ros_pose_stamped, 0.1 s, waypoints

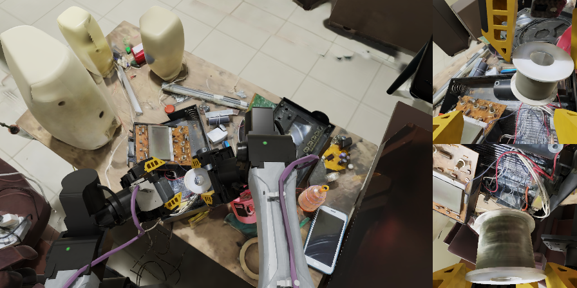R 302 119 167, -24 62 -75, -61 -70 -38, 56. L 266 183 169, 86 -34 -37, -48 -79 -38, 68. Camera 150 0 757, 37 20 -90, 48 -88 0
right_pose: {position: {x: 0.3018, y: 0.1193, z: 0.1670}, orientation: {x: -0.895, y: 0.270, z: 0.219, w: 0.281}}
right_gripper: {position: 0.0559}
left_pose: {position: {x: 0.2655, y: 0.1830, z: 0.1695}, orientation: {x: -0.764, y: 0.321, z: -0.559, w: 0.012}}
left_gripper: {position: 0.0675}

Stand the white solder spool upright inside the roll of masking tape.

right_pose: {position: {x: 0.2635, y: 0.0642, z: 0.1670}, orientation: {x: -0.896, y: 0.298, z: 0.217, w: 0.249}}
right_gripper: {position: 0.0382}
left_pose: {position: {x: 0.2691, y: 0.2078, z: 0.1695}, orientation: {x: -0.820, y: 0.201, z: -0.536, w: 0.005}}
left_gripper: {position: 0.0630}
